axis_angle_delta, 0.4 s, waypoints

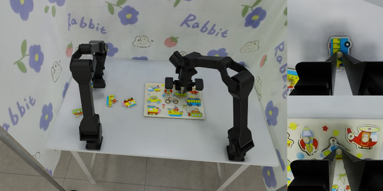R 314 -86 26, 10 0 -99, 2 -100 0, 10. L 337 380 23, -10 28 -95, 94 35 1, 10. Camera -404 56 881, 62 5 -78, 8 -100 0

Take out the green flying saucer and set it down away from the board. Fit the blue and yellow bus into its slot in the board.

right position: 0.3 -2.4 2.9; rotation: 0.60 -0.80 0.00 0.4; gripper: 0.0
left position: -0.5 -3.9 3.3; rotation: 0.00 0.02 -1.00 14.5; gripper: 0.0
